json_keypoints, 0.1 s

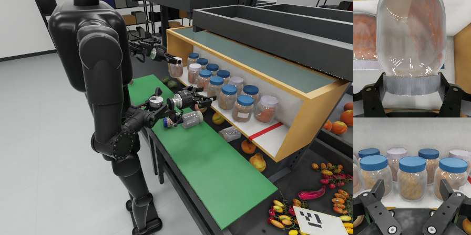R 405 -135 341, 99 11 -9, 11 -99 0, 86. L 439 292 339, 92 1 -38, -1 100 0, 72. Camera -9 -719 769, 31 71 -63, 91 -41 -1
{"right": {"points": [285.9, -148.5, 351.4, 398.6, -82.3, 340.6, 410.6, -188.0, 340.9]}, "left": {"points": [328.1, 290.5, 385.0, 438.3, 337.9, 339.1, 439.4, 245.9, 339.0]}}

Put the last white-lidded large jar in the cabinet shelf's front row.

{"right": {"points": [285.9, -148.4, 351.5, 398.6, -81.6, 340.5, 410.7, -188.3, 340.9]}, "left": {"points": [329.9, 290.2, 386.2, 440.5, 317.4, 340.7, 441.3, 266.1, 340.8]}}
